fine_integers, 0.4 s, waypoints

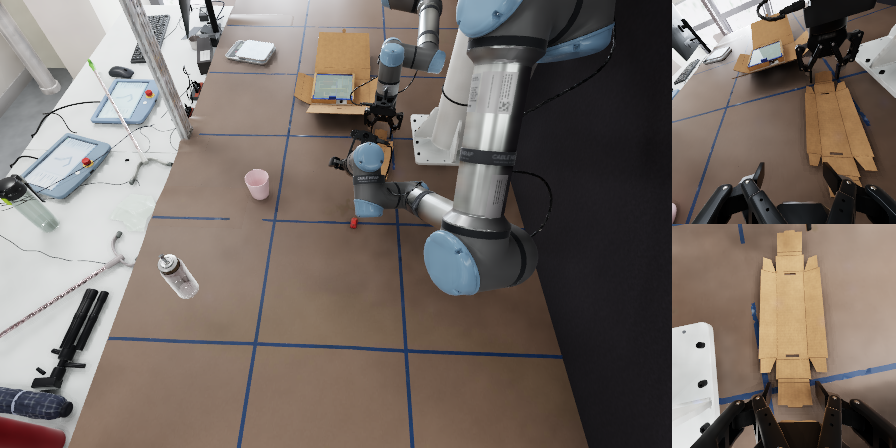R 244 -2 17, 4 17 -98, 98 -19 0, 69. L 362 220 62, 15 -59 -79, -96 10 -26, 87. Camera 372 1111 1020, 2 -57 -82, -100 -3 -1
24390,-219,1724,-23335,-19257,-2061,6895,36169,21994,6165,17542,-21031,8404,8747

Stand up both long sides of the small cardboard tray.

24386,-324,1662,-23350,-19262,-2041,2946,36167,21981,6183,17543,-21030,8407,8728
